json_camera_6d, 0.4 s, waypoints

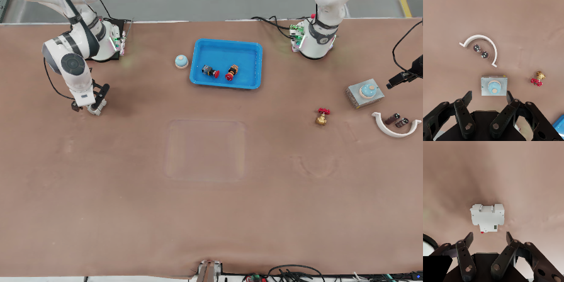R -566 -183 1125, -36 18 92, -36 88 -31, 80. L 726 -224 981, -2 26 97, -94 33 -11, 83. Camera 1039, -2 -34 -94
{"right": {"position": [-0.566, -0.183, 1.125], "rotation": [0.863, 0.437, 0.252, -0.356, 0.881, -0.312], "gripper": 0.080}, "left": {"position": [0.726, -0.224, 0.981], "rotation": [0.351, 0.906, -0.237, -0.936, 0.334, -0.106], "gripper": 0.083}}

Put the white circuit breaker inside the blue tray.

{"right": {"position": [-0.566, -0.173, 1.150], "rotation": [0.853, 0.458, 0.250, -0.378, 0.872, -0.311], "gripper": 0.080}, "left": {"position": [0.726, -0.224, 0.981], "rotation": [0.350, 0.906, -0.237, -0.936, 0.334, -0.106], "gripper": 0.084}}
